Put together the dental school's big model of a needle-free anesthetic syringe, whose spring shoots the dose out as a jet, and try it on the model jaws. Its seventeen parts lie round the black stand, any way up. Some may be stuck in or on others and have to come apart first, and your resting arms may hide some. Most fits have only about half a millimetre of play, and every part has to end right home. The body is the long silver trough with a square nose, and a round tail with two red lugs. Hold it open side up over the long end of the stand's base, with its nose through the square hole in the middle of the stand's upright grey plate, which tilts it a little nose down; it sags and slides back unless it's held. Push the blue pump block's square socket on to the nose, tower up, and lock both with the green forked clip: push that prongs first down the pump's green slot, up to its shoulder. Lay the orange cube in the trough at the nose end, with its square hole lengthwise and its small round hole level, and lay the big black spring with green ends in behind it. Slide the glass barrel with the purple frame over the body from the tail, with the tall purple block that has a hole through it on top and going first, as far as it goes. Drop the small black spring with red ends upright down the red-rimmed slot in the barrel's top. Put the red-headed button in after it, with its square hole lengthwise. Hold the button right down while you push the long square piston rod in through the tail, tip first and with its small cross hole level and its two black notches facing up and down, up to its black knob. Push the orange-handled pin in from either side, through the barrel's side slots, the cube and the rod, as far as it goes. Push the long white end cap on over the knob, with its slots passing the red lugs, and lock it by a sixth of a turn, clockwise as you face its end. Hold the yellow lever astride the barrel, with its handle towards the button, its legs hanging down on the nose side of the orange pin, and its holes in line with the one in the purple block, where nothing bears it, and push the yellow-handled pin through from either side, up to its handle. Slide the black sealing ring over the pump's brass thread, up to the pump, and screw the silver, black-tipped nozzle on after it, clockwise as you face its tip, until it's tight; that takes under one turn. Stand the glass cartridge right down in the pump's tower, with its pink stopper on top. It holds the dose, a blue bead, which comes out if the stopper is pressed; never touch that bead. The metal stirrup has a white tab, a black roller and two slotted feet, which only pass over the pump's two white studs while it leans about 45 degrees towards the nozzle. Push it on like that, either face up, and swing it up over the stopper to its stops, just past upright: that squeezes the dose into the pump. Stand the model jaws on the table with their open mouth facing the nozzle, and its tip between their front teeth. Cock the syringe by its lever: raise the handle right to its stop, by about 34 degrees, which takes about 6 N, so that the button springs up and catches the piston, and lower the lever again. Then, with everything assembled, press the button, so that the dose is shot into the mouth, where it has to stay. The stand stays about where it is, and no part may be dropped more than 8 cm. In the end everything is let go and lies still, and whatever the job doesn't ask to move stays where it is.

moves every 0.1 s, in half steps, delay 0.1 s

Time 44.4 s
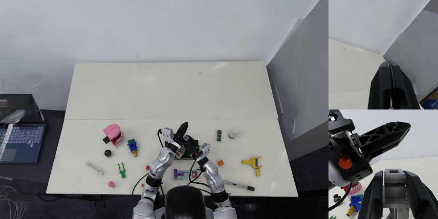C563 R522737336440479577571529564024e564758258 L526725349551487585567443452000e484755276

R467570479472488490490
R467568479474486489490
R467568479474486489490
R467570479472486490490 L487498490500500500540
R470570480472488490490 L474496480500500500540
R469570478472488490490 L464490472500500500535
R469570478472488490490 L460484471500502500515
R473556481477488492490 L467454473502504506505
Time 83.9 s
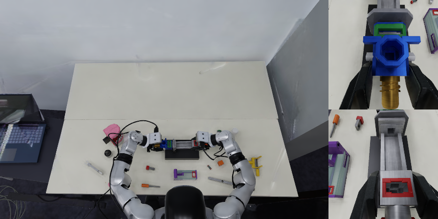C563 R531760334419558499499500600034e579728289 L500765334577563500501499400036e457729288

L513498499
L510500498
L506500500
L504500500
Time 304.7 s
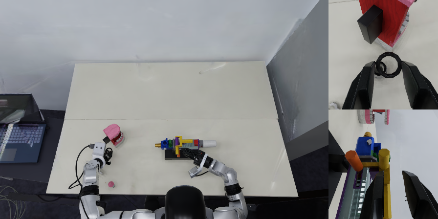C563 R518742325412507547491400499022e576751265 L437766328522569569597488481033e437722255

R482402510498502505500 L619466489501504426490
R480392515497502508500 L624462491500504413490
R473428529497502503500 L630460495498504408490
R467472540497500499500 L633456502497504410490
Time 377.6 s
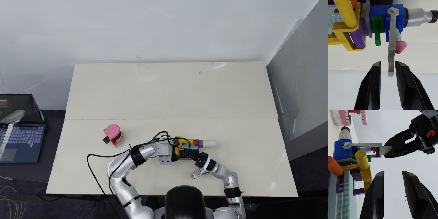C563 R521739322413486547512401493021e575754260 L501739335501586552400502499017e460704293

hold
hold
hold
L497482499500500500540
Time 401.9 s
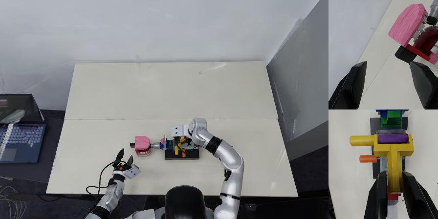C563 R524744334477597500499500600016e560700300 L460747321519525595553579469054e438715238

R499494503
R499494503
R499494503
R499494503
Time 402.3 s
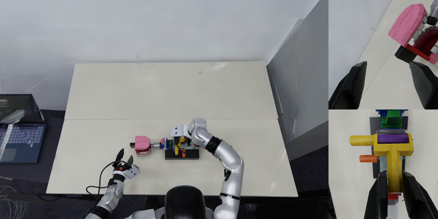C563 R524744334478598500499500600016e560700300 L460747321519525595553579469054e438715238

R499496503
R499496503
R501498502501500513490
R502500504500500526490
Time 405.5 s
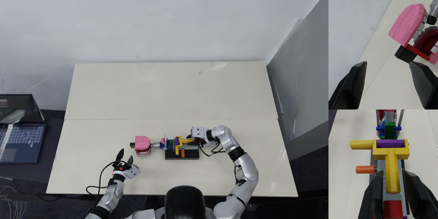C563 R526750335422562500499500600024e579719292 L460747321519525595553579469054e438715238

R500508496
R502506499
R502504499
hold
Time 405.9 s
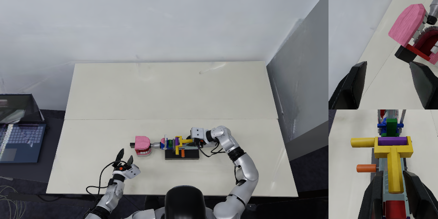C563 R526751335422563499499500600024e579719292 L460747321519525595553579469054e438715238

hold
hold
hold
R501480502
R501460502
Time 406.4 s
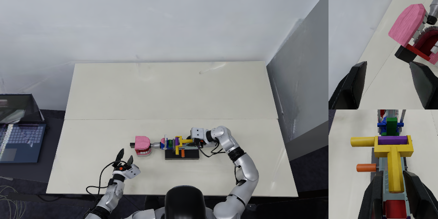C563 R526751335423564500499500600024e580718292 L460747321519525595553579469054e438715238

R500442500
R497434497502500499500
R503434497507510495500
R511436495512520488500
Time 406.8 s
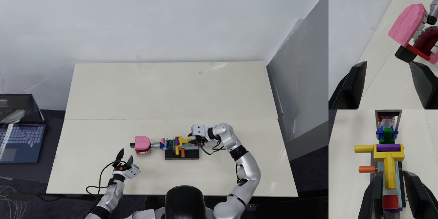C563 R527741335425566503502498600024e581713292 L460747321519525595553579469054e438715238

R522460495517526484500
R524480494518526481500
R526504495518526481500
R527518497518526481500
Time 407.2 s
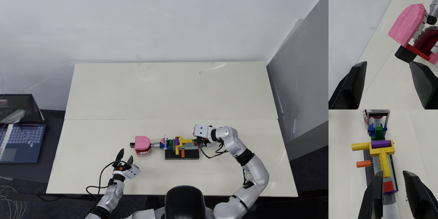C563 R533736335436573523517485597024e585708288 L460747321519525595553579469054e438715238

R516516497512518488500
R506516500508512492500
R503516501505508496500
R504518500505506496500
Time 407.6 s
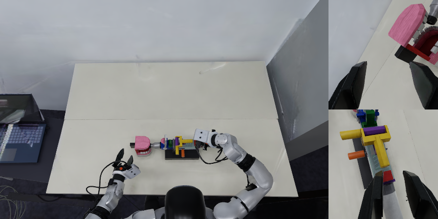C563 R536741335444576533525477594024e587709286 L460747321519525595553579469054e438715238

R503516501506506498500
R503514501504506498500
R503512501504506498500
R503512501504504498500
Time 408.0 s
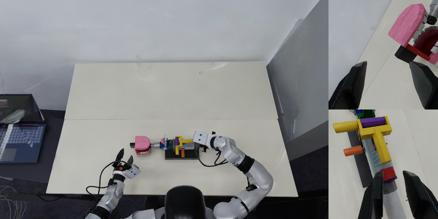C563 R537744335448577537527474593024e588710285 L460747321519525595553579469054e438715238

R503512501504504498500
R501504502
hold
hold
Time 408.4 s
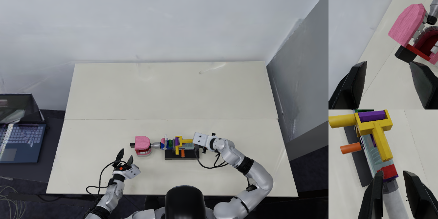C563 R537746335449577539529473592024e588711285 L460747321519525595553579469054e438715238

hold
hold
hold
hold
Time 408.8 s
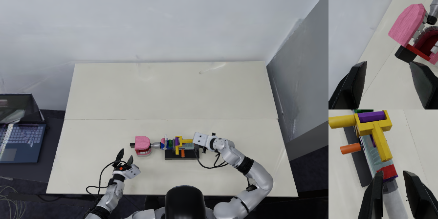C563 R537745335449577539529472592024e588711285 L460747321519525595553579469054e438715238

hold
hold
R500500500500500500476
R500502500500500500476
R500502500500500500489
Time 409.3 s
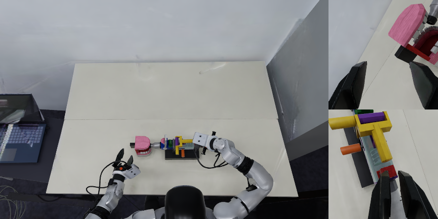C563 R537745335449577539529472592000e588711285 L460747321519525595553579469054e438715238

hold
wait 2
R500506500
R499510498
R498512501
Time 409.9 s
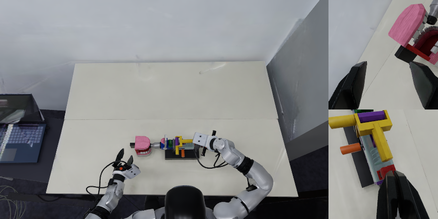C563 R537746335449577539529473592000e588711285 L460747321519525595553579469054e438715238

R498512501
R498512501
R502514499
R503514501
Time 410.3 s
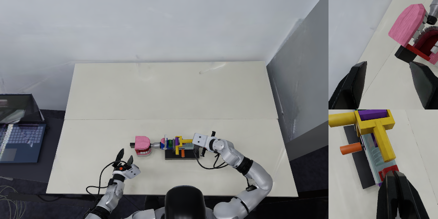C563 R536748335448576539529473592000e588713285 L460747321519525595553579469054e438715238

R503514501
R504514500
R506512498
R506512498
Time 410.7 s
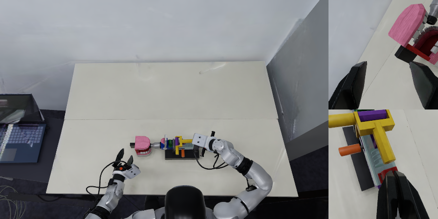C563 R536748335447575540529472592000e588713284 L460747321519525595553579469054e438715238

R506512498
R506512498
R506510498
R506508498
R504506498
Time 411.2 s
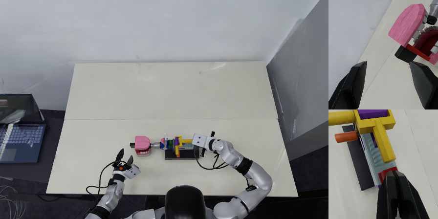C563 R536749335448575540529472592000e588713284 L460747321519525595553579469054e438715238

R504506498
R504504498
R504504498
R504506498
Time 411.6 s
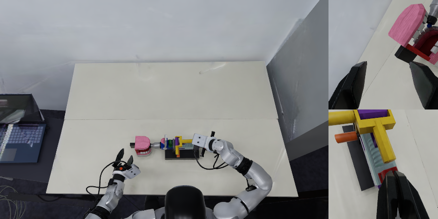C563 R536749335448575540529472592000e588713285 L460747321519525595553579469054e438715238

R504504498
R504504498
R504506498
R504506498
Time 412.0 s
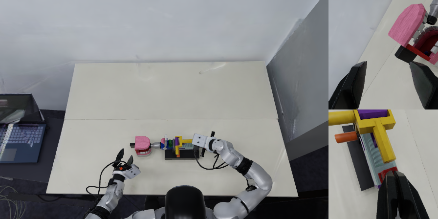C563 R536749335448575540529472592000e588713284 L460747321519525595553579469054e438715238

R504504498
R512486493499500498540
R519466488499500498540
R520452481498498501529
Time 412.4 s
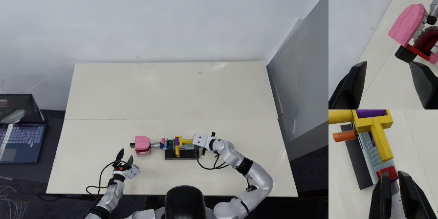C563 R539748335450577540529472591029e589712283 L460747321519525595553579469054e438715238

R512438482502498506510
R506430484507496506500
R508434483504496505500
R504454490504496505500
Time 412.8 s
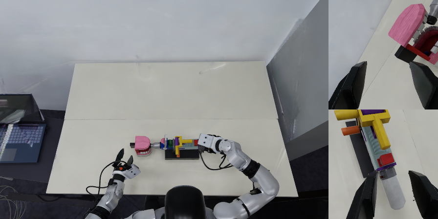C563 R543739332450577540529472591039e591707280 L460747321519525595553579469054e438715238

R498472494504496505500
R491482499504496505500
R491484499
R492486501
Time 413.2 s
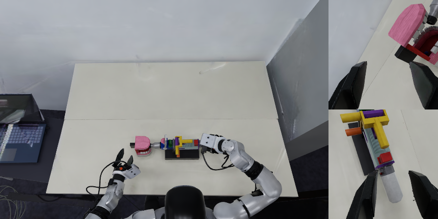C563 R543737331450577539529472592039e592706279 L460747321519525595553579469054e438715238

R492486501
R494488500
R496490500
R498494501
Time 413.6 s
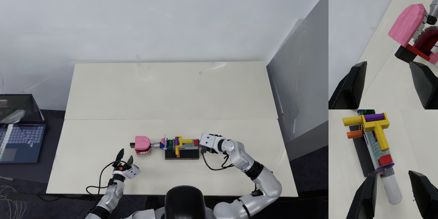C563 R543736331448576540529472592039e592706279 L460747321519525595553579469054e438715238

hold
hold
hold
hold
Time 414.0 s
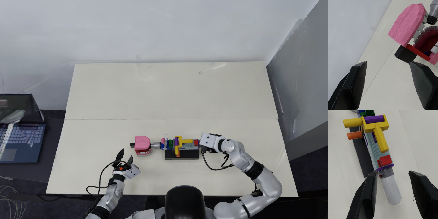C563 R542736331448575540528471592039e592706279 L460747321519525595553579469054e438715238

hold
hold
hold
hold
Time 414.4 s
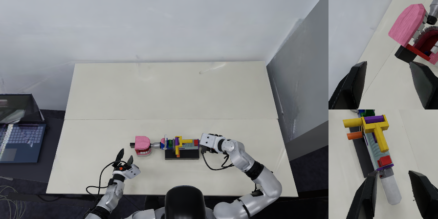C563 R542736331448575540528471592039e592705279 L460747321519525595553579469054e438715238

hold
hold
hold
hold
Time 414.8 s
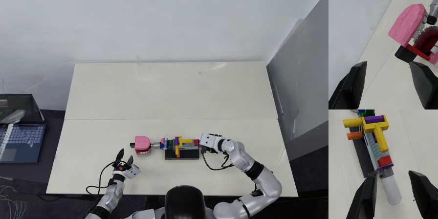C563 R542736331448575540528471592039e592705279 L460747321519525595553579469054e438715238

hold
hold
hold
hold
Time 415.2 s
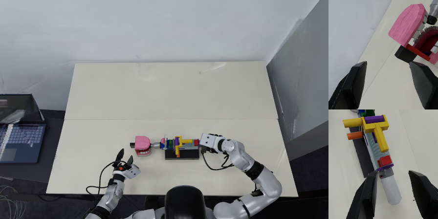C563 R542736331448575540528471592039e592705279 L460747321519525595553579469054e438715238

done
